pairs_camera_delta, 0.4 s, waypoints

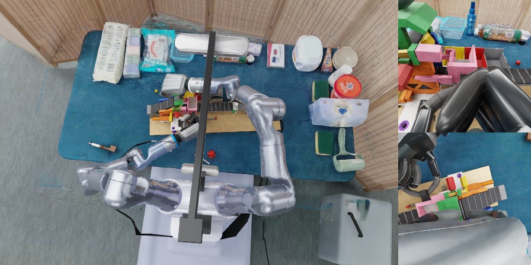R -110 -145 1195, -10 53 84, -97 -22 2, 13, tips -10 102 112, -23 122 132, -28 81 85, -45 82 78, -63 85 73. L -24 -74 1263, 1 -71 70, 100 -4 -5, 13, tips -6 95 114, 14 113 144, 16 84 79, 34 89 74, 51 87 66. Camera 1304, 0 -29 -96

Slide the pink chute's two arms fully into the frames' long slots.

R: position x=+0 y=+0 z=+0 grip=-2 thumb thumb_x=+0 thumb_y=+0 thumb_z=+1 index index_x=+0 index_y=+1 index_z=+0 | L: position x=-4 y=-3 z=+1 rotation rx=+0.1 ry=-0.1 rz=-0.5 grip=-13 thumb thumb_x=+0 thumb_y=+0 thumb_z=+0 middle middle_x=+0 middle_y=+0 middle_z=+0 little little_x=+0 little_y=+0 little_z=+0
